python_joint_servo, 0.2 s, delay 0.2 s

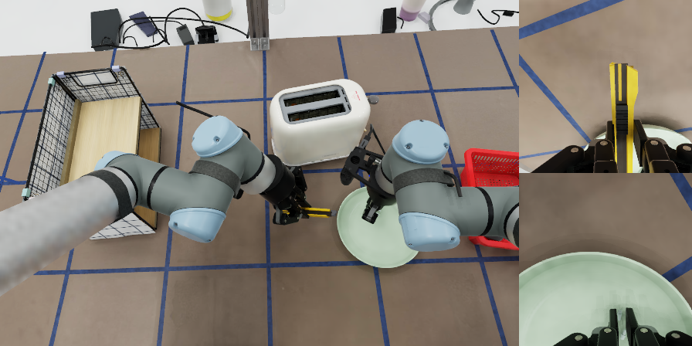R joints 88 -80 129 -140 -90 -59, 435 -248 26, 0 1 -100, 84 -54 0, 11. L joints -114 -110 -113 -45 58 -95, 415 -85 85, -16 -48 -87, 95 -31 0, 20. Camera 173 -23 799, 43 4 -90, -2 -100 -6
right.servo_j([1.540, -1.401, 2.255, -2.449, -1.574, -1.031])
right.gripper.move(0.011)
left.servo_j([-1.988, -1.914, -1.968, -0.783, 1.020, -1.656])
left.gripper.move(0.020)

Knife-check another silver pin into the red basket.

right.servo_j([1.540, -1.387, 2.262, -2.469, -1.575, -1.031])
left.gripper.move(0.000)
